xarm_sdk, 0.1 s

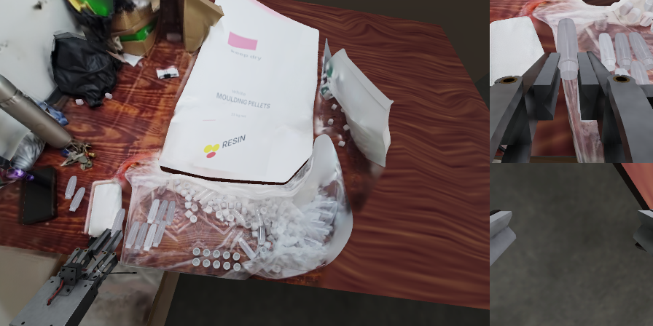R 312 -481 148, 29 -4 -96, 60 -77 21, 83. L 631 133 81, 82 -15 -54, -18 -98 0, 14. Camera 527 -132 651, 46 -12 -88, -8 -99 9
right.set_servo_cartesian([312.0, -481.5, 147.8, 167.5, -11.7, 40.3])
right.set_gripper_position(850)
left.set_servo_cartesian([630.8, 133.1, 81.4, -180.0, -57.0, -10.7])
left.set_gripper_position(140)

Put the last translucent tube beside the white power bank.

right.set_servo_cartesian([311.1, -479.9, 146.6, 167.6, -11.7, 40.3])
left.set_servo_cartesian([650.5, 196.4, 84.6, -179.4, -57.0, -11.0])
left.set_gripper_position(73)
